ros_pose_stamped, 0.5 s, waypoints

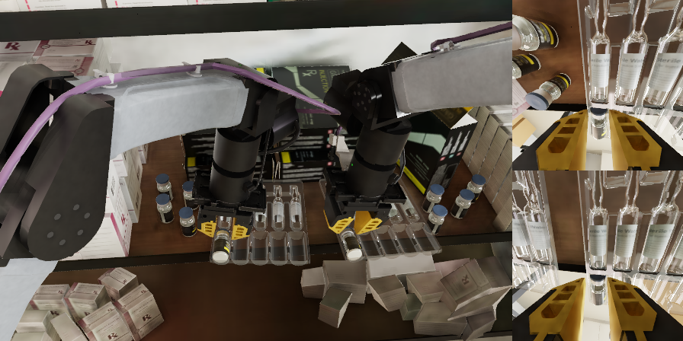R 305 -165 48, -7 14 -99, 1 -99 -14, 23. L 316 23 42, -6 16 -99, -12 -98 -15, 23. Camera -86 6 569, 70 -6 -71, -8 -100 0
right_pose: {position: {x: 0.3052, y: -0.1653, z: 0.0479}, orientation: {x: -0.997, y: -0.009, z: 0.037, w: 0.071}}
right_gripper: {position: 0.0233}
left_pose: {position: {x: 0.3158, y: 0.0232, z: 0.0424}, orientation: {x: -0.995, y: 0.055, z: 0.036, w: 0.078}}
left_gripper: {position: 0.0227}

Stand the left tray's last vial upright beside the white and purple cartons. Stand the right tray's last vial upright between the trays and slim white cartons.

right_pose: {position: {x: 0.3004, y: -0.1663, z: 0.0379}, orientation: {x: -0.996, y: -0.008, z: 0.052, w: 0.071}}
right_gripper: {position: 0.0214}
left_pose: {position: {x: 0.3150, y: 0.0230, z: 0.0384}, orientation: {x: -0.995, y: 0.055, z: 0.039, w: 0.079}}
left_gripper: {position: 0.0212}
